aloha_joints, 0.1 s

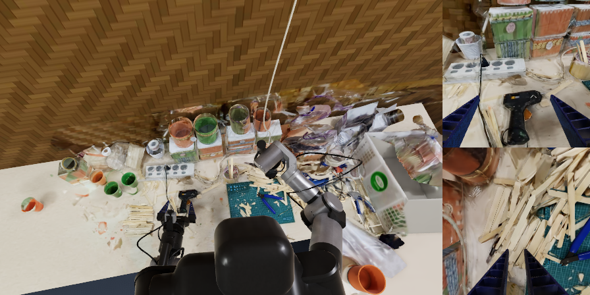R joints -52 -34 35 -81 -38 94 30, 463 -214 95, 18 -19 -97, -98 -15 -15, 24. L joints 32 15 -13 -116 13 1 94, 335 210 104, 95 -15 -28, -15 -99 2, 103. Camera 53 30 1275, 42 -3 -91, -9 -100 -1
[0.559, 0.270, -0.221, -2.028, 0.232, 0.023, 1.648, 1.00, -0.913, -0.595, 0.605, -1.410, -0.661, 1.634, 0.522, 0.23]

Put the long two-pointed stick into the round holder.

[0.559, 0.270, -0.221, -2.028, 0.232, 0.023, 1.648, 1.00, -0.904, -0.631, 0.570, -1.303, -0.752, 1.575, 0.559, 0.23]
